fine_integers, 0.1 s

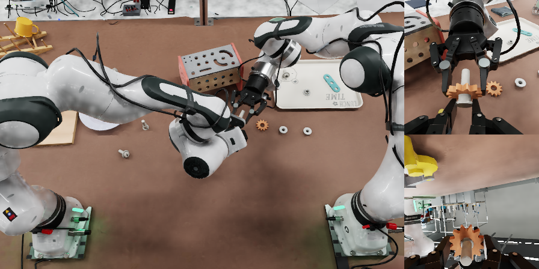R 318 -124 153, -87 46 -16, -48 -87 8, 50. L 288 -108 151, 68 -39 -62, -50 -87 0, 24. Camera -188 -2 1049, 44 2 -90, -1 -100 -2
31773,-12418,15297,-21279,6207,18390,5047,28827,-10845,15064,25545,-6773,12327,2440

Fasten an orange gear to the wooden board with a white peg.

31757,-12398,15294,-21268,6212,18410,1653,28824,-10842,15060,25548,-6790,12351,5
